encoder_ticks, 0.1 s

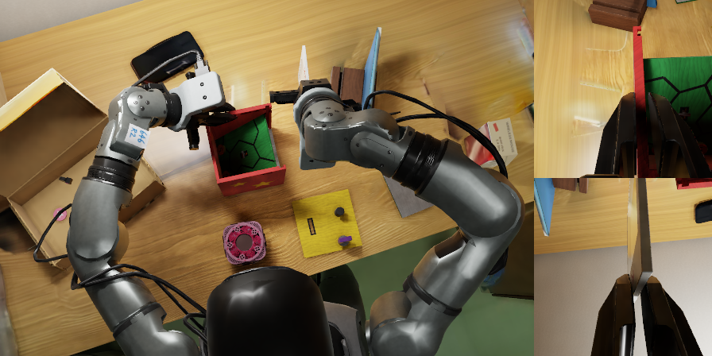R joints -128 -62 95 -4 -13 -25 68, 350 -89 245, 60 -3 -80, 6 100 0, 4. L joints -92 45 -78 40 -54 9 -65, 367 30 135, 5 -77 -64, -100 -6 -1, 7. Camera 97 10 942, 19 -3 -98, -15 -99 0
591,1341,3123,2003,1901,1766,2820,4,1000,2556,1166,2500,1431,2148,1304,7

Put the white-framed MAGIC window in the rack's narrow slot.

613,1330,3136,2021,1872,1769,2801,0,1005,2552,1162,2504,1434,2150,1304,0
